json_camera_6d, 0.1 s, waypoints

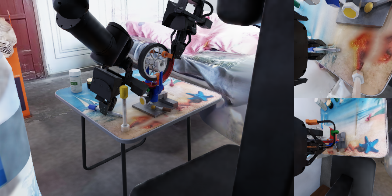R 108 -162 968, -27 95 16, 64 30 -71, 5. L -155 44 1000, -25 82 51, -48 36 -80, 24. Camera 461, 0 -92 -40
{"right": {"position": [0.108, -0.162, 0.968], "rotation": [0.722, 0.090, 0.686, 0.637, 0.301, -0.710], "gripper": 0.005}, "left": {"position": [-0.155, 0.044, 1.000], "rotation": [0.842, 0.446, -0.302, -0.477, 0.356, -0.804], "gripper": 0.024}}

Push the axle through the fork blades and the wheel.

{"right": {"position": [0.108, -0.162, 0.968], "rotation": [0.719, 0.099, 0.688, 0.638, 0.301, -0.709], "gripper": 0.000}, "left": {"position": [-0.147, 0.019, 0.986], "rotation": [0.842, 0.447, -0.302, -0.477, 0.357, -0.803], "gripper": 0.025}}
